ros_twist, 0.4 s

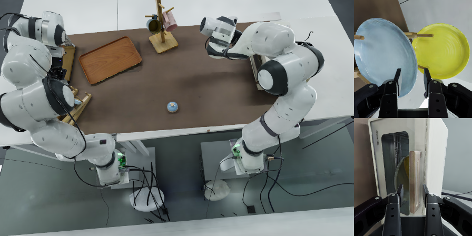R 533 -464 197, 0 -88 -48, 0 -48 88, 35. L 333 615 221, -65 31 -69, -62 32 72, 36. Camera -229 14 1065, 37 -2 -93, -8 -100 -2

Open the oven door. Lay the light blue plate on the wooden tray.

right_twist: {linear: {x: 0.000, y: 0.000, z: -0.001}, angular: {x: 0.00, y: 0.00, z: 0.00}}
right_gripper: {position: 0.036}
left_twist: {linear: {x: 0.002, y: -0.001, z: 0.001}, angular: {x: 0.01, y: -0.01, z: 0.00}}
left_gripper: {position: 0.036}
